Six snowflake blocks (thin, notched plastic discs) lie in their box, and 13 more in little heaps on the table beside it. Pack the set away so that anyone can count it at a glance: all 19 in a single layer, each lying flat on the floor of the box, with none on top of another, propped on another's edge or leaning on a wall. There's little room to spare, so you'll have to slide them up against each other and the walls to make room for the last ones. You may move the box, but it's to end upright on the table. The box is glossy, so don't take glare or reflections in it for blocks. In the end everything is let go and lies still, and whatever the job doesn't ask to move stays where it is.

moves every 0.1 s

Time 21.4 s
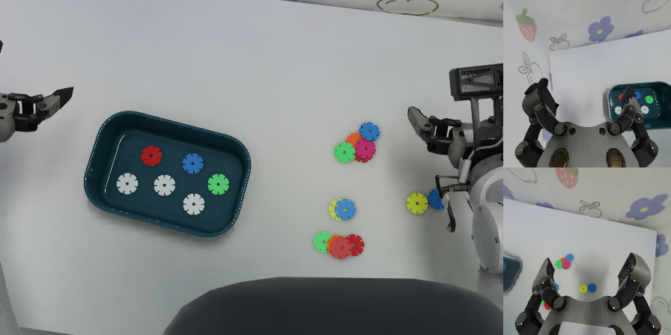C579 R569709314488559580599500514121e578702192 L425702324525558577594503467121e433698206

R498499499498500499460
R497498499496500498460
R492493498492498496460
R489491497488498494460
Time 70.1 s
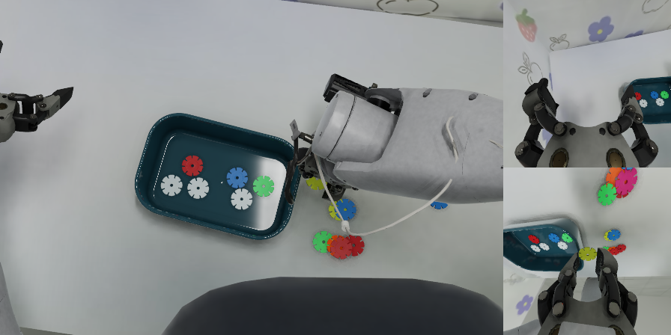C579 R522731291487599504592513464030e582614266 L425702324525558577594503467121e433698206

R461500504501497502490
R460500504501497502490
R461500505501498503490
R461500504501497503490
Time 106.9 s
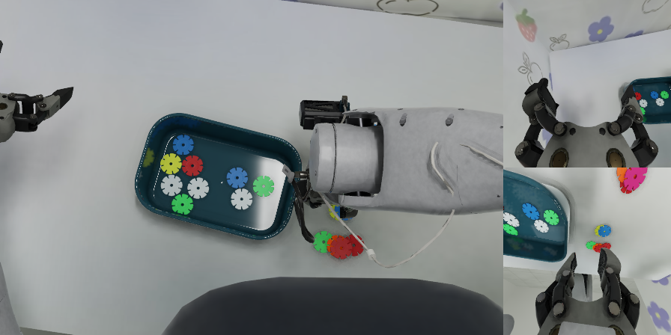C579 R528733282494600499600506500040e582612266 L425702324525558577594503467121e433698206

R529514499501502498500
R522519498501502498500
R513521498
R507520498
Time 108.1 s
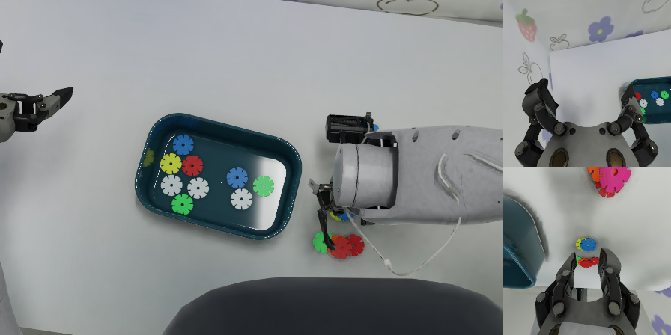C579 R537748281497600501600503496040e584621267 L425702324525558577594503467121e433698206

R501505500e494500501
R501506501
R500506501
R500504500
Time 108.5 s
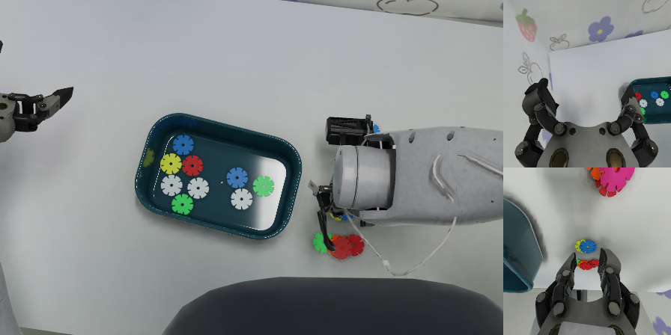C579 R537750281497600501600503496040e583622268 L425702324525558577594503467121e433698206

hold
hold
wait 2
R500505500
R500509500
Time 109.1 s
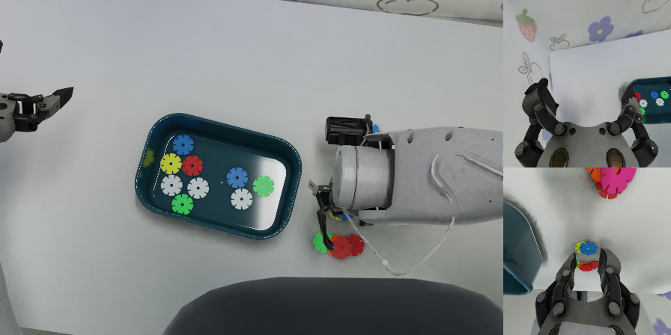C579 R537751281497600501600503496040e582623268 L425702324525558577594503467121e433698206

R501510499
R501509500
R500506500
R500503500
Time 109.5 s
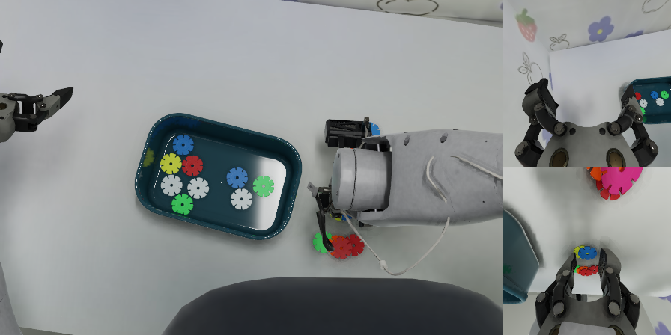C579 R538754281497600501600503496040e582625268 L425702324525558577594503467121e433698206

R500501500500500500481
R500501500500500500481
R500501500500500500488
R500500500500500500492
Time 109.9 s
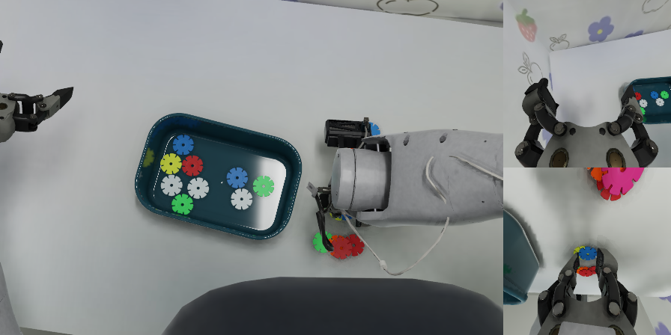C579 R537754281497600501600503496030e582625268 L425702324525558577594503467121e433698206

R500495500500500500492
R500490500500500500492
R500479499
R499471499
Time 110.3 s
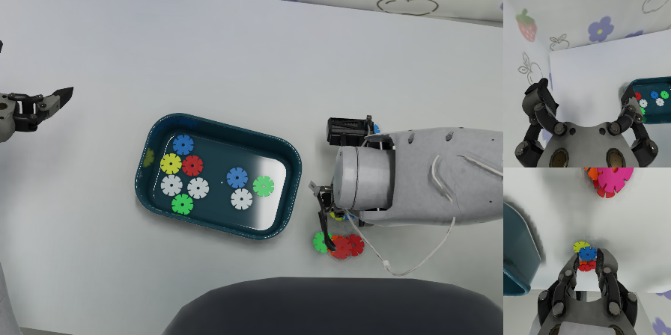C579 R538749281498600501600502496030e582622268 L425702324525558577594503467121e433698206

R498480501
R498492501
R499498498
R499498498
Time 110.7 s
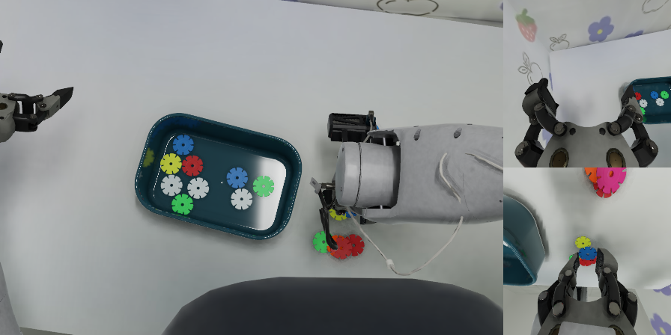C579 R538746282497600501600503496030e583618267 L425702324525558577594503467121e433698206

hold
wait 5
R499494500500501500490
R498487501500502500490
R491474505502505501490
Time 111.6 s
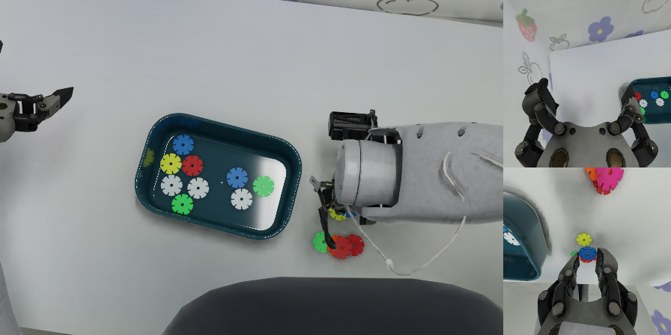C579 R537742281497600501600503493030e584616266 L425702324525558577594503467121e433698206

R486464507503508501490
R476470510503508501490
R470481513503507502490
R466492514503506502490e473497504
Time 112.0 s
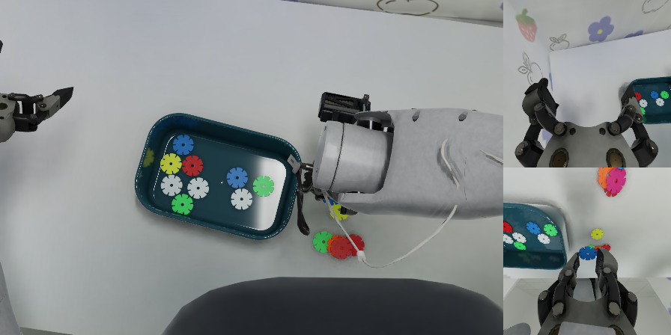C579 R528732285496600505598505482030e582612266 L425702324525558577594503467121e433698206

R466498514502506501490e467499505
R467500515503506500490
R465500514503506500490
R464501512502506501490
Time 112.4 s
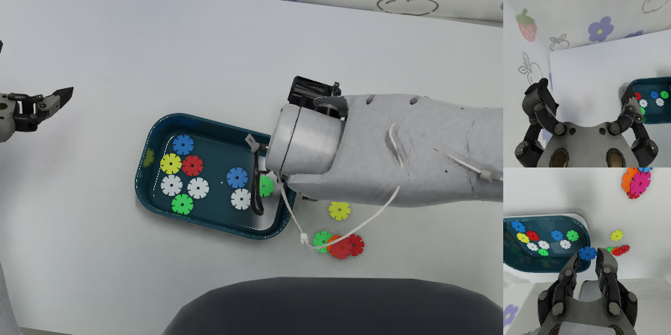C579 R515731291496600508596506472030e571613268 L425702324525558577594503467121e433698206

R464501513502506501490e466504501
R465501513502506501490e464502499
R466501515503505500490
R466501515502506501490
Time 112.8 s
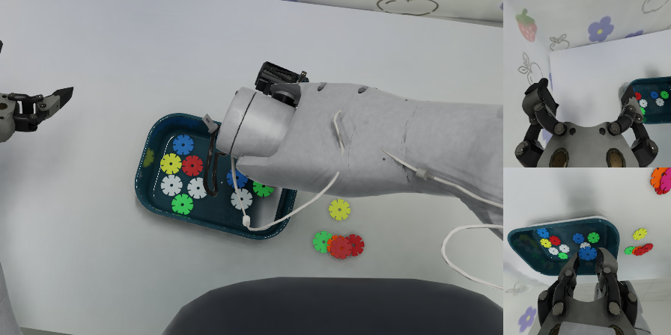C579 R501731297496599510593508463030e559616268 L425702324525558577594503467121e433698206

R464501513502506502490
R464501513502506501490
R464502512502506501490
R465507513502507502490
